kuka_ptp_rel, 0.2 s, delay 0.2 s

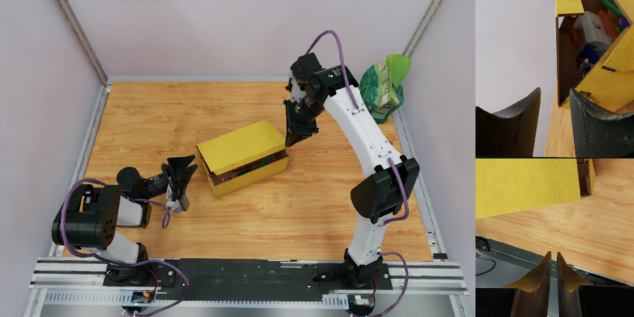R joints 23 108 117 -84 -13 20, 315 -115 223, 14 30 -94, 11 -95 -29, 8. L joints -1 89 9 79 65 70, 292 161 138, 41 -91 0, -32 -15 -94, 31. Camera -162 10 956, 50 2 -87, 1 -100 -1

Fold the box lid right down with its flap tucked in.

R: PTP_REL {A1 2.70, A2 0.42, A3 0.77, A4 2.79, A5 0.49, A6 -4.60}
R: GRIP(0.0)
L: PTP_REL {A1 -0.03, A2 0.25, A3 0.02, A4 0.22, A5 -0.07, A6 -0.04}
L: GRIP(32.1)
